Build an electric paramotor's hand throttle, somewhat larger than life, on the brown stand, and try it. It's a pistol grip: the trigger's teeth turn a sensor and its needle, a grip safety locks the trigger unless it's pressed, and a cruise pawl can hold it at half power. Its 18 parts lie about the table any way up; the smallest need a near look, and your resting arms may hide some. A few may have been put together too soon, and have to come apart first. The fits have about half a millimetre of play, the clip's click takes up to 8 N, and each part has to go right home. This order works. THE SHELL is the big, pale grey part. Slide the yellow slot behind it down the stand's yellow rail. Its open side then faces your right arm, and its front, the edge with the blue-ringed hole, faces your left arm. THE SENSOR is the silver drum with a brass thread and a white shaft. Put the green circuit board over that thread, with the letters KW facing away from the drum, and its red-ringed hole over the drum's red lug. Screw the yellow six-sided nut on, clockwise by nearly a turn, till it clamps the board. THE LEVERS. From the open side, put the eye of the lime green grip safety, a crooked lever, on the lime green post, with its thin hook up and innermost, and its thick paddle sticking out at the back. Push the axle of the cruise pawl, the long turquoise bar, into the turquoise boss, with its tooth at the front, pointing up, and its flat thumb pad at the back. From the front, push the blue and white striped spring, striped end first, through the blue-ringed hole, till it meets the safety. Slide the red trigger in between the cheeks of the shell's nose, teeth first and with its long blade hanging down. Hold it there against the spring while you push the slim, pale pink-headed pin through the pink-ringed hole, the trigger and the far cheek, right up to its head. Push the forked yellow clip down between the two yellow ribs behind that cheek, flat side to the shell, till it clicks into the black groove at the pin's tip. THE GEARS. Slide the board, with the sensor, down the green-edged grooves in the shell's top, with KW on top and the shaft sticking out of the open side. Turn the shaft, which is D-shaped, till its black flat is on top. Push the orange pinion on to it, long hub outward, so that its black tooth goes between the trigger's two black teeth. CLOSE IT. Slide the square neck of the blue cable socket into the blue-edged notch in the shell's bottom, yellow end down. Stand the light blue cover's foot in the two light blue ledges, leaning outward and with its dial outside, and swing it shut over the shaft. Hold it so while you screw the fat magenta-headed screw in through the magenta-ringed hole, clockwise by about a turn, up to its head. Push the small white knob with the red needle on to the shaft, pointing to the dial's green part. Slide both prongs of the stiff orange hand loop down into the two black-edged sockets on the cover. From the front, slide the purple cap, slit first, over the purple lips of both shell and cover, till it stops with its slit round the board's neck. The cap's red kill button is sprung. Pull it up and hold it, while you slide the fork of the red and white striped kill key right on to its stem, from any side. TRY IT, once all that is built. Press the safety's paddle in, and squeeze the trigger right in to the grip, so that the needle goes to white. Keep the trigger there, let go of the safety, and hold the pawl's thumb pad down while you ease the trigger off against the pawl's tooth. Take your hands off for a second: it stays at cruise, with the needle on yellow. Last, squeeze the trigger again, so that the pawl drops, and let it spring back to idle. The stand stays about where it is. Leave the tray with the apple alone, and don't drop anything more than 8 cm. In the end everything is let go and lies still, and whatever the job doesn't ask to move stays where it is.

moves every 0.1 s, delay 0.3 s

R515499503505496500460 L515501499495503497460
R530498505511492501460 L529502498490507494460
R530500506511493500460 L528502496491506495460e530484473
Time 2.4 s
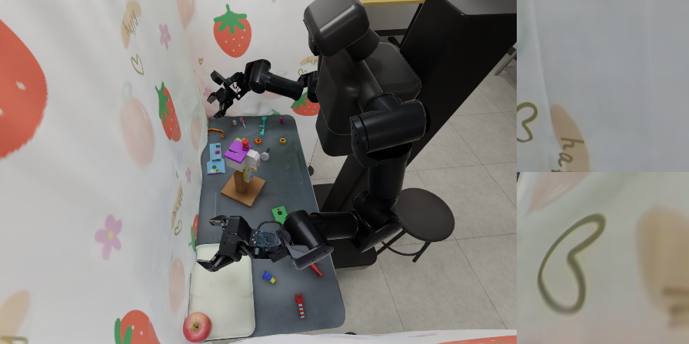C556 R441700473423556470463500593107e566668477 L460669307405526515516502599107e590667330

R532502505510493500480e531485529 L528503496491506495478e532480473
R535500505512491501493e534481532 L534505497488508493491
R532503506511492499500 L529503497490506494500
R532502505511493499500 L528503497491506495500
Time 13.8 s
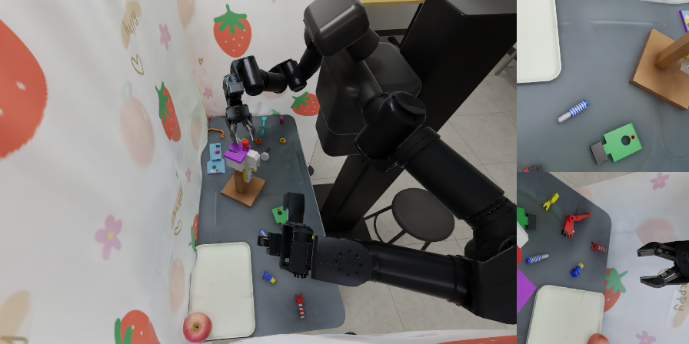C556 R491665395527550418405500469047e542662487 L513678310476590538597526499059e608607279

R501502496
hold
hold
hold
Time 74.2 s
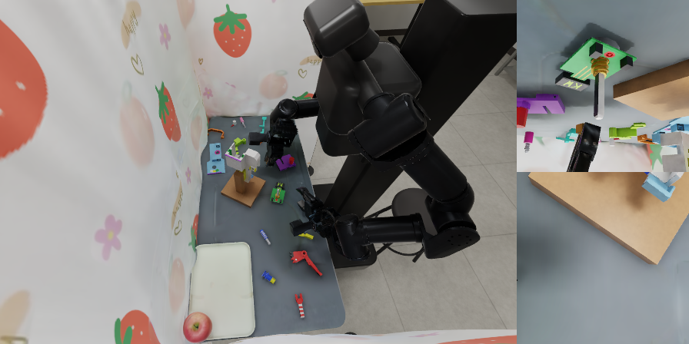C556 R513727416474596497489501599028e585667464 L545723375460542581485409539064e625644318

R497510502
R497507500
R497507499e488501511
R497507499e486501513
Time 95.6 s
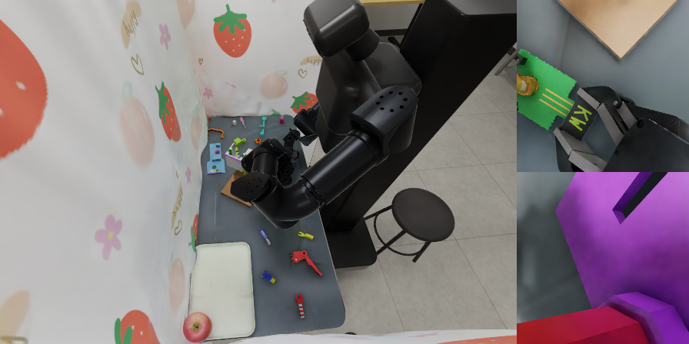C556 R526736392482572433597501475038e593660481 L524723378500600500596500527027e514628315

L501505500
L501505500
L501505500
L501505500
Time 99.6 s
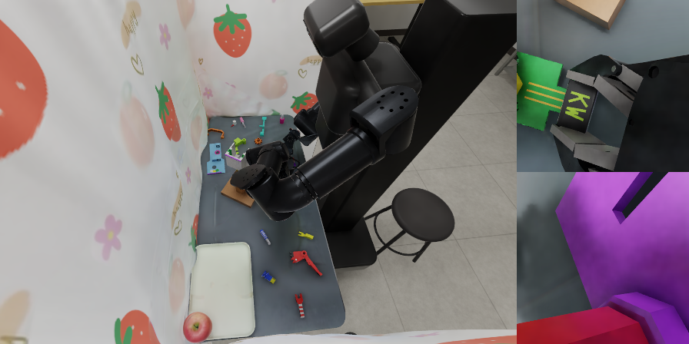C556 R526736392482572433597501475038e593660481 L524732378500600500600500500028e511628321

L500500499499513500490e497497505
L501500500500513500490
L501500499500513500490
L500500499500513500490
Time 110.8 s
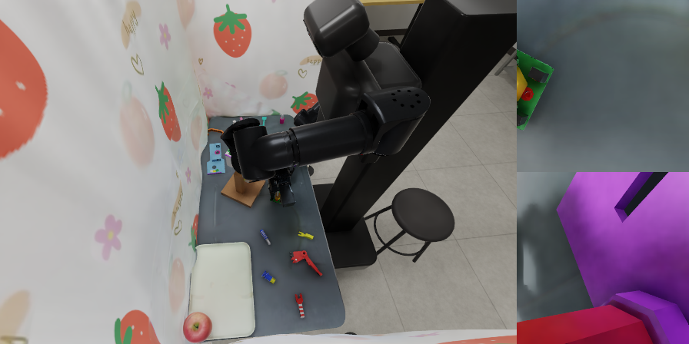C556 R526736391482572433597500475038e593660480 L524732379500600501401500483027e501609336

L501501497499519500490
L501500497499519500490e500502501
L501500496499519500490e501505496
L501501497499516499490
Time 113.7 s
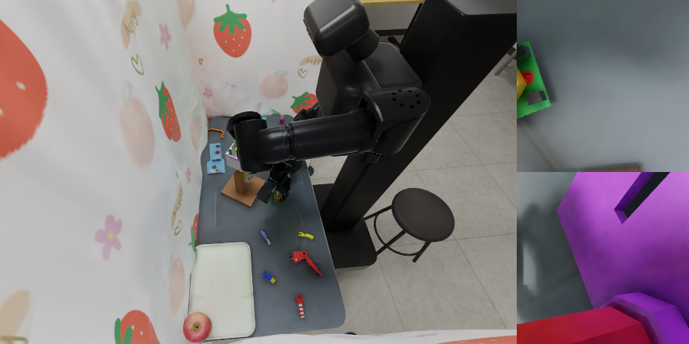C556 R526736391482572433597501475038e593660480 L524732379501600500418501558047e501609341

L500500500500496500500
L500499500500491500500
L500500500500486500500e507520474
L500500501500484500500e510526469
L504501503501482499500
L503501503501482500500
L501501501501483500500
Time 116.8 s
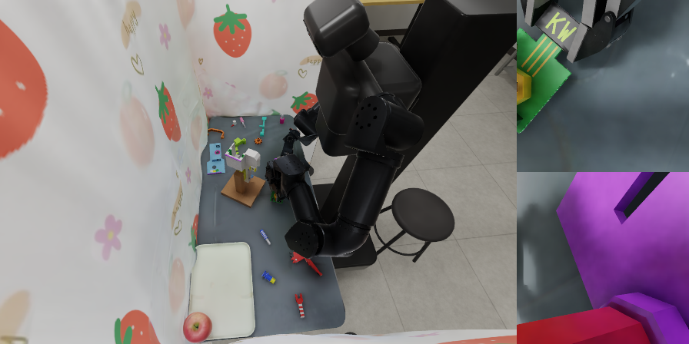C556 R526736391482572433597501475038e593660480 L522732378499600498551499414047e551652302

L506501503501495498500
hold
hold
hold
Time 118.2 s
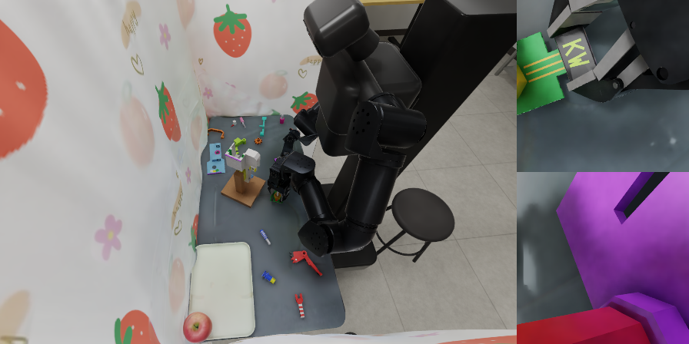C556 R526736391482572433597501475038e593660480 L524732378501600499581499442047e560658306

L500500500500500500474
L500500500500500500474
L500500500500500500474
L500500500500506500490
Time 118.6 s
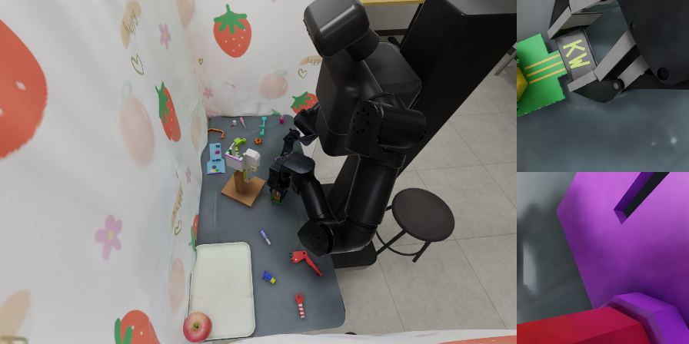C556 R526736391482572433597501475038e593660480 L524732378501600499581499441027e559658306

L500500500500513500490
L500500500500519500490
L500500500500500500490
L500500500500500500490
L501500501500504500490
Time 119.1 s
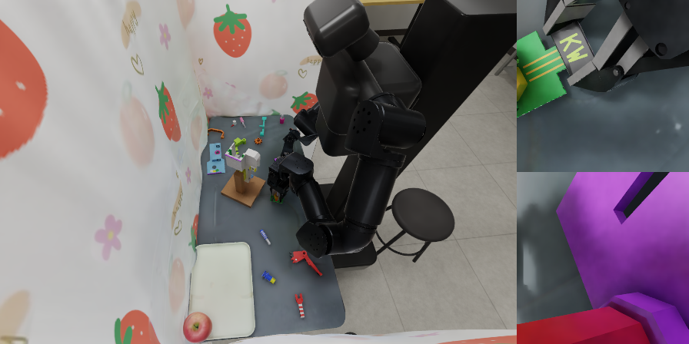C556 R526736391482572433597501475038e593660480 L524732378501600499573499431027e558656305

L500500500500503500490
hold
L500500500500507500490
L500500500500513500490
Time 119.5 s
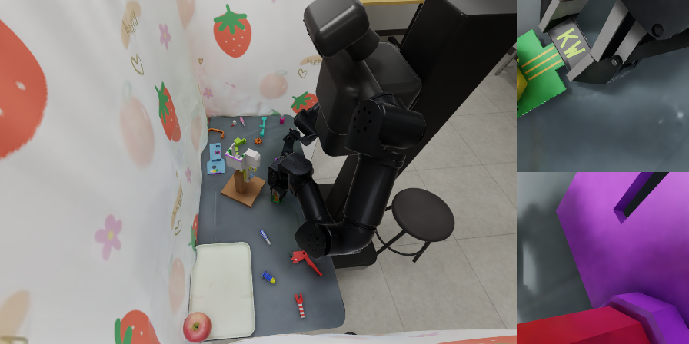C556 R526736391482572433597501475038e593660480 L524732378501600499571499429027e557655304

L500500500500500500490
L500500500500500500490
L501500500500503500490
hold
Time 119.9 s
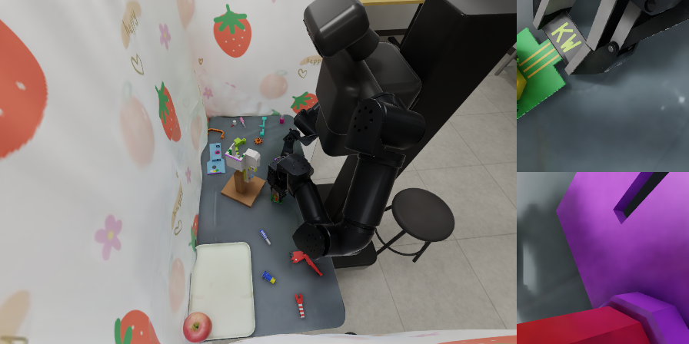C556 R526736391482572433597501475038e593660480 L524732378500600499565499424028e555654303

hold
hold
L500500500500501500521
L500500500500501500521
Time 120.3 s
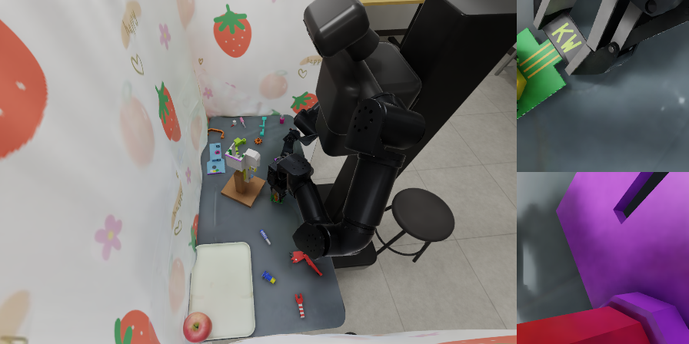C556 R526736391482572433597501475038e593660480 L524732378500600500564499423028e555654303

L500500500500500500518
L500500500500500500506
hold
hold
hold
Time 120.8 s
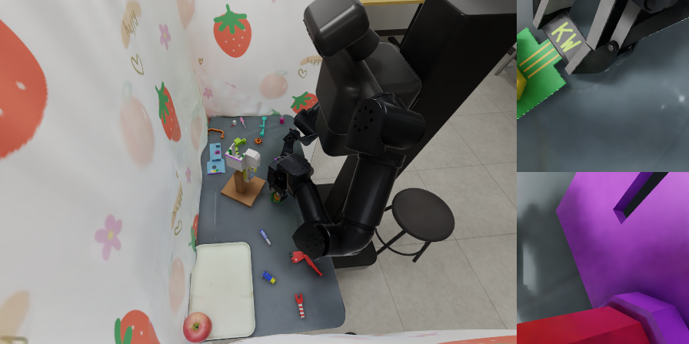C556 R526736391482572433597501475038e593660480 L524732378500600499563499423047e555654303

hold
L500500500500488500500
L500500500500477500500
L503500504501466499500
L503500504501458499500
L505502504501456499500
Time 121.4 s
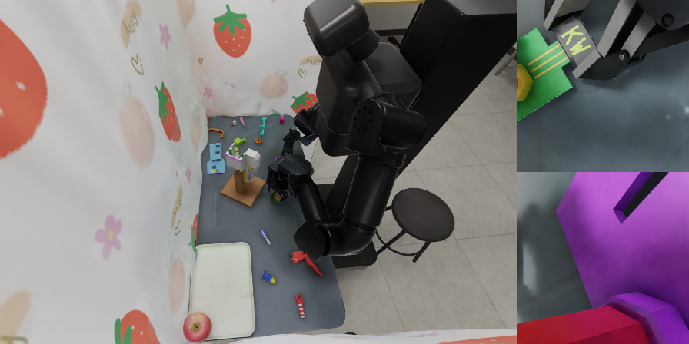C556 R526736391482572433597501475038e593660480 L523732377500600499572499431047e557656305

L505502504500457499500
L504502504500466499500
L503502505501474500500
L502502502500485500500e516508518
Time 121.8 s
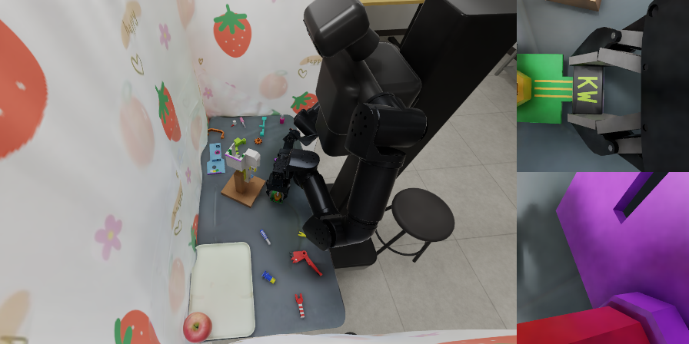C556 R526736391482572433597501475038e593660480 L523732377500600499599500484047e564663314

L502503502500494499500e517505512
L503503500
L502501500
hold
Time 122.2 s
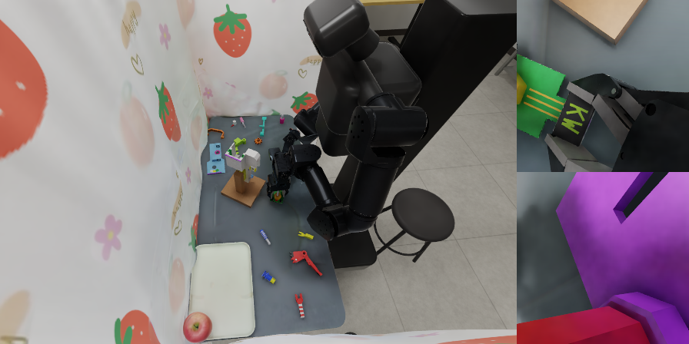C556 R526736391482572433597501475038e593660480 L523732378500600499599500515047e569667323

hold
L500501501501500500460
L500501500500500500460
L500499500500500500464
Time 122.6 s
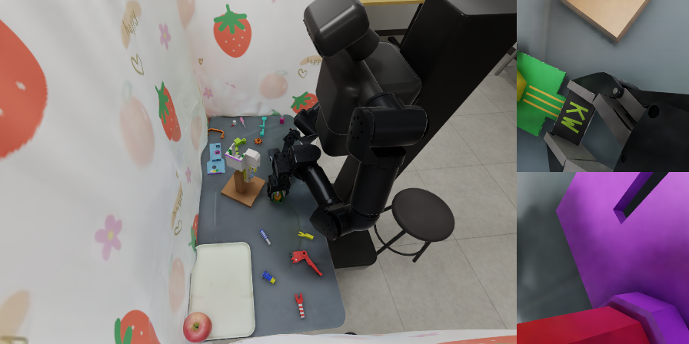C556 R526736391482572433597501475038e593660480 L524732378501600499599499517047e571668324

L500500499500500500473
L500500500500500500473
L500500500500500500473
L500500500500507500490
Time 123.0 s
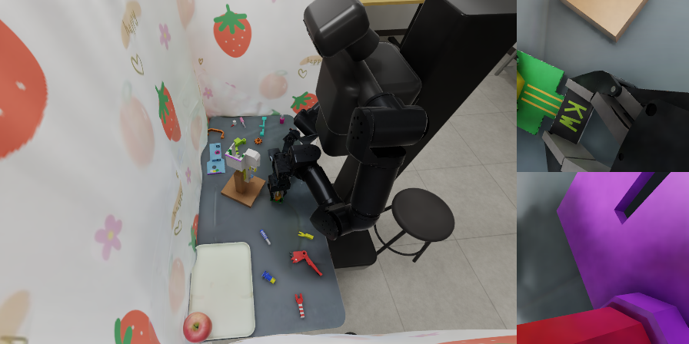C556 R526736391482572433597501475038e593660480 L524732378501600499599499517028e571668324

L500500500500514500490
L500500500500500500490
L500500500500500500490
L500500501500503500490
hold
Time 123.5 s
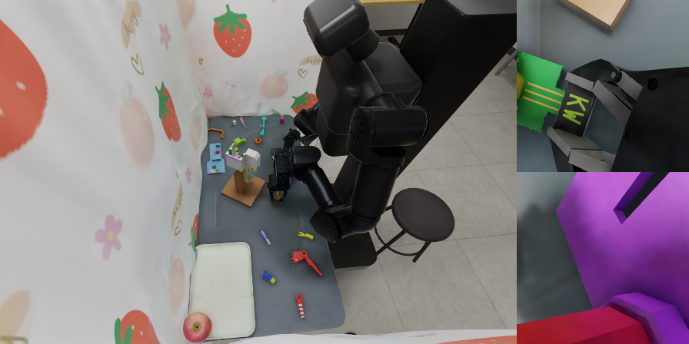C556 R526736391482572433597501475038e593660480 L524732378501600499600499509029e571667322

hold
hold
L500500500500507500490
L500500500500512500490
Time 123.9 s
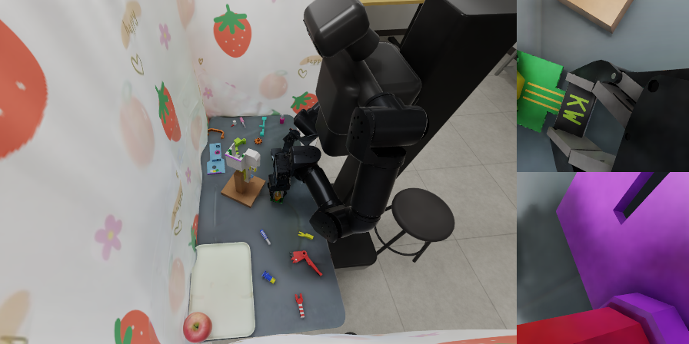C556 R526736391482572433597501475038e593660480 L524732378501600499600499508029e570667322

L500500500500500500490
L500500500500500500490
hold
hold
hold
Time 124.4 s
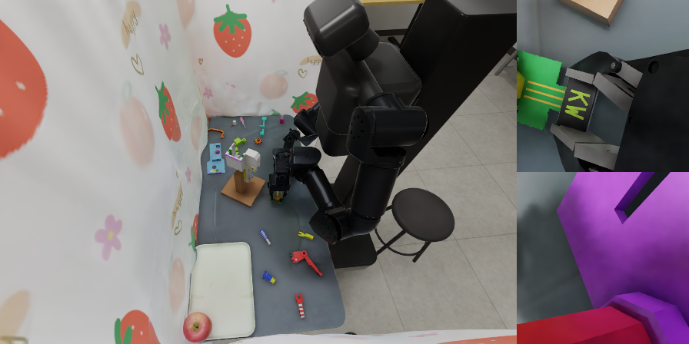C556 R526736391482572433597501475038e593660480 L524732378501600499600499501029e570666320

L500500500500500500514
L500500500500500500514
L500500500500500500512
hold
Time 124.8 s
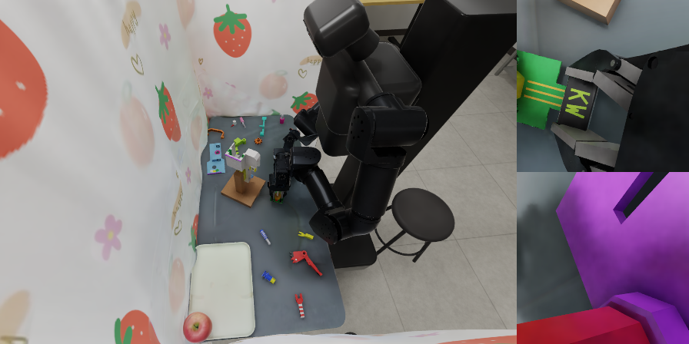C556 R526736391482572433597501475038e593660480 L524732378501600499600499499030e570666320

hold
hold
hold
hold
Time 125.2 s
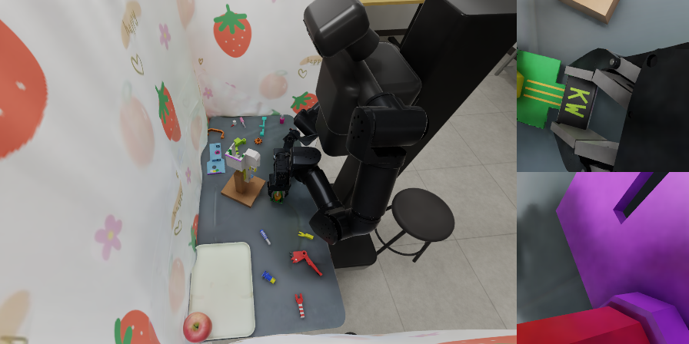C556 R526736391482572433597501475038e593660480 L524733378501600499600499499042e570666320

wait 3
L500494500500505500500
L499488500501511500500
L499486500501513501500
L499486499500513501500
L500486500500513500500
L499485500501513501500
L499491500501508501500e490493489
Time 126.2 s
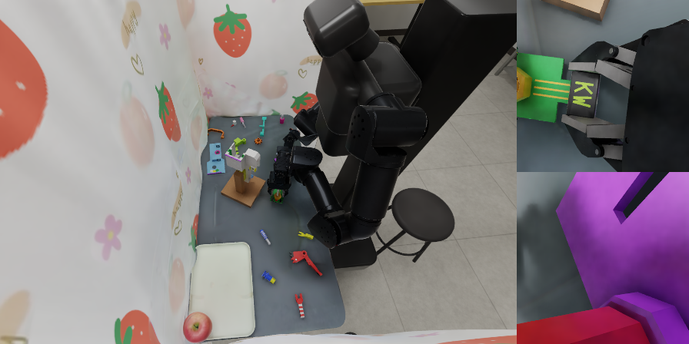C556 R526736391482572433597501475038e593660480 L524728378501600500599499485042e568664316

L500497499e493496495
hold
hold
L501500501500507500500
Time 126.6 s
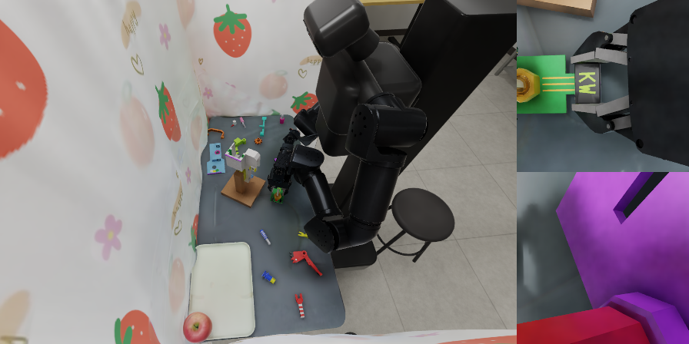C556 R526736391482572433597501475038e593660480 L524724378500600501596500471042e565661311

L500500500500515500500
L499500499500524500500
L499499499500530501500
L498499498499534501500
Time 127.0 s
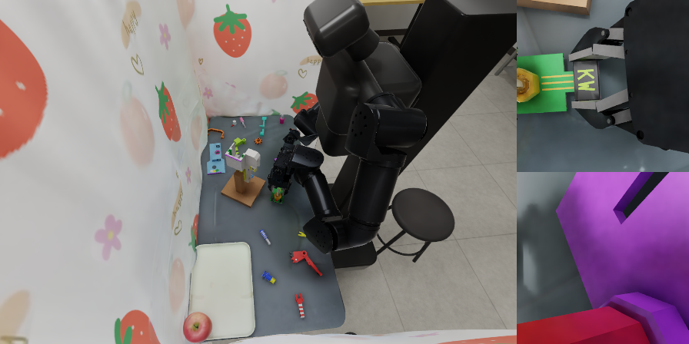C556 R526736391482572433597501475038e593660480 L524724378500600501593500464042e563660309

L498499498499537501500
L496499497500541501500
L496500496499544501500
L494500495499540502500
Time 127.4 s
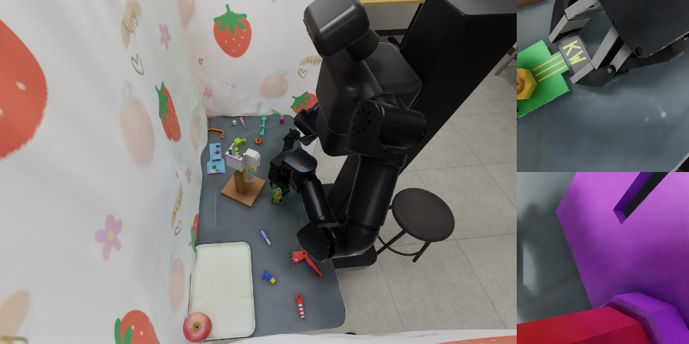C556 R526736391482572433597501475038e593660480 L525724379501600501568501426042e557654302

L495500497500536502500
L496500497499519501500
L496500498499504501500
hold
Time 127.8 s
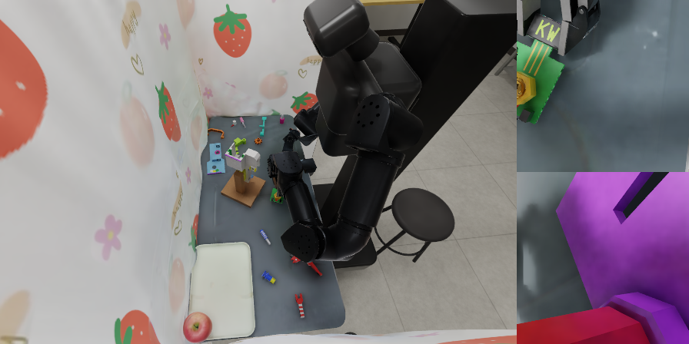C556 R526736391482572433597501475038e593660480 L525724379501600502513502401042e547647298

hold
L500500500500500500460
L500500500500500500460
L500501500500500500470
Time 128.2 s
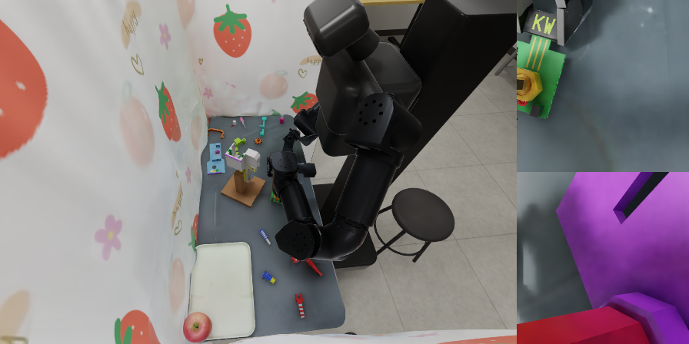C556 R526736391482572433597501475038e593660480 L524724378500600501503501400042e544645298

L500500500500500500489
L500500500500500500492
L500500500500500500492
L500500500500500500492
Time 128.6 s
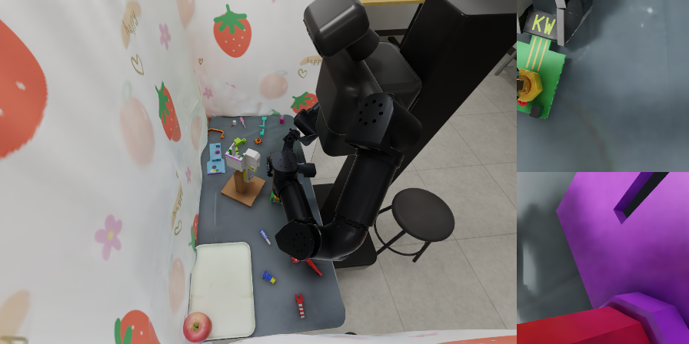C556 R526736391482572433597501475038e593660480 L524724378500600501503501400009e544645298

L500500500500494500492
L500500500500487499492
L500500500500480499492
L500500500500475500492
L501500500500473500492
L501500500500472500492
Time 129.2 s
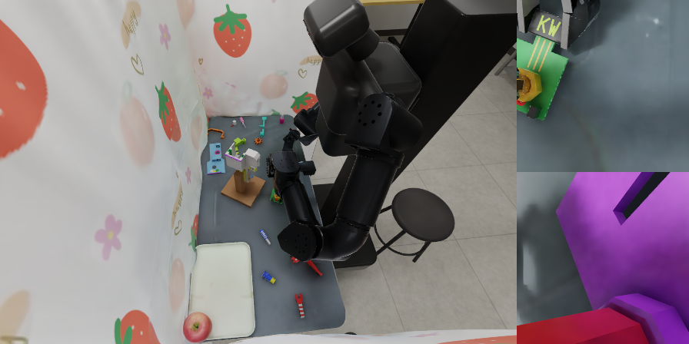C556 R526736392482572433597501475038e593660480 L524724378500600501516501401009e547646298

L501500500500471500492
L501501500500471499492
L501501500500469499492
L501500500500467500492
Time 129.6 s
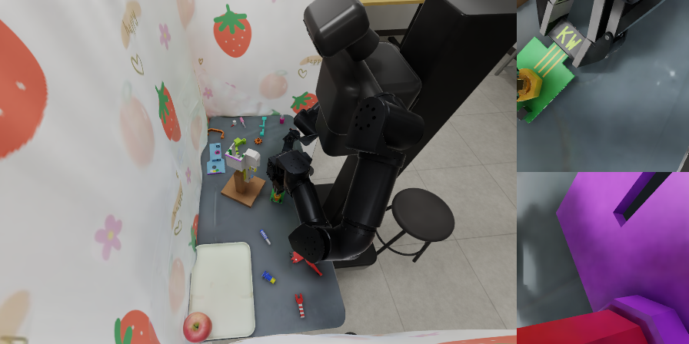C556 R526736392482572433597501475038e593660480 L523724378500600501554501416009e554651300

L501501500500468500492
L501501501501469499492
L501501501501478499492
L500501501500486500492
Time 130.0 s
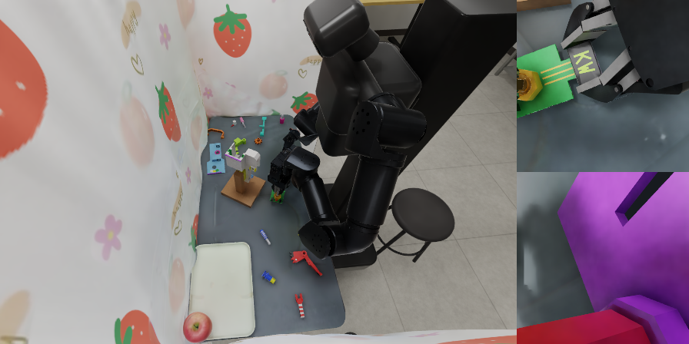C556 R526736391482572433597501475038e593660480 L524723378500600500586500448009e560657306

L500500500500494500492
hold
hold
hold
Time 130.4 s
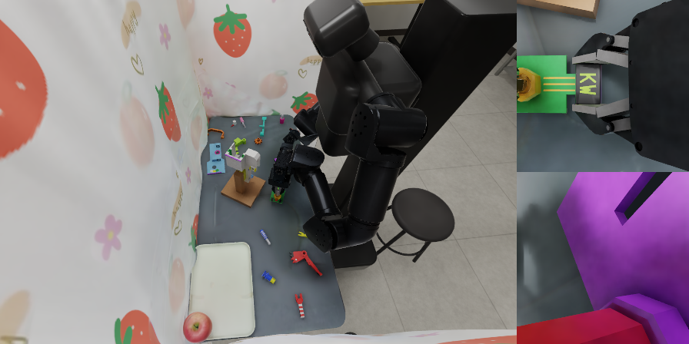C556 R526736391482572433597501475038e593660480 L524724378500600501597500474009e564662311

L500500500500500500516
L500500500500500500516
L500500500500500500513
hold
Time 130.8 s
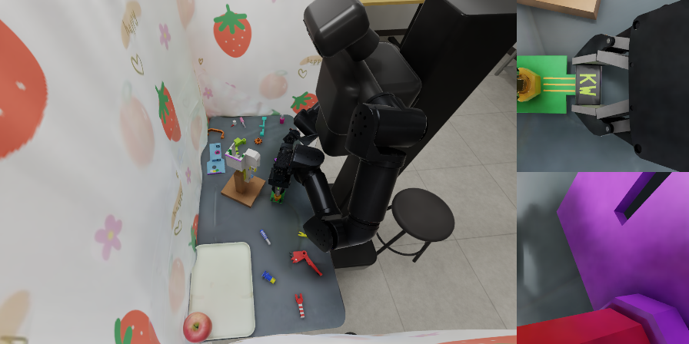C556 R526736391482572433597501475038e593660480 L524724378500600501597500475010e564662312

hold
hold
hold
L498486499503498500500
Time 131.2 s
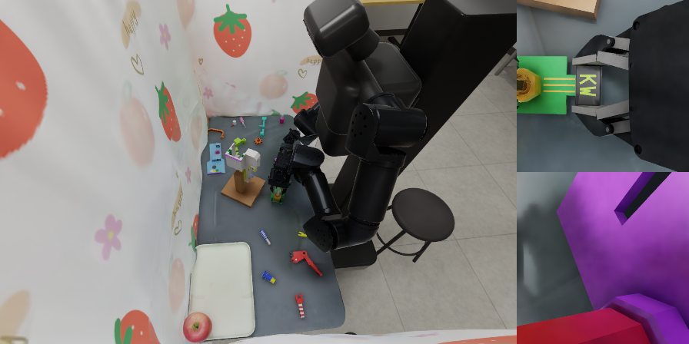C556 R526736391482572433597501475038e593660480 L524724378500600501597500475023e564661311

L495471499506497500500
L495477499505498501500
L490483497509495501500
Re494501506 L486482495514492501500
R500485500e497498509 L482480491514491502500e509486477
R499470501501498501490 L485483492513492501500e511487480
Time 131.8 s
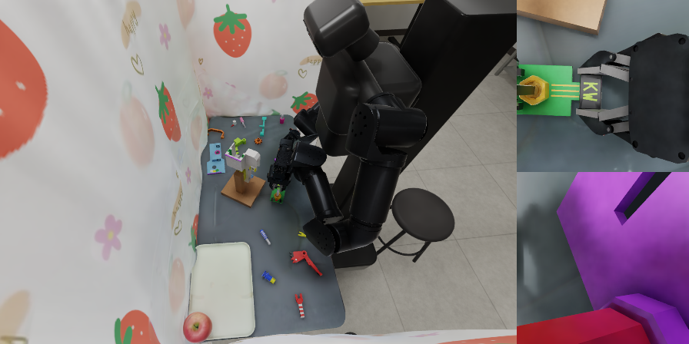C556 R526736391482572433597501475038e593660481 L522716378500600508598502478024e565660308

R499467497 L487486493510494501500
R499475497501494507490 L486485493511493501500
R499479498503489512490 L483483493515491501500
R498479498504486513490 L479482490516490501500
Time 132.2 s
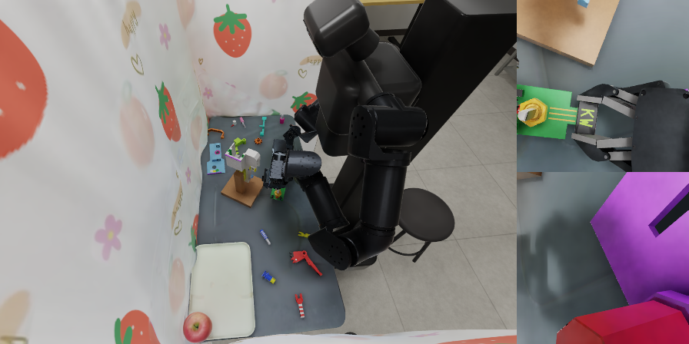C556 R526729392483573434597501476038e592660484 L516709376497596528599506490024e569655300

R496478497504486513490 L479482488515490501500
R495477497504486513490 L479482488515489501500
R495477497503486513490 L479484487515489501500
R495478497503486514490 L480484489516489501500
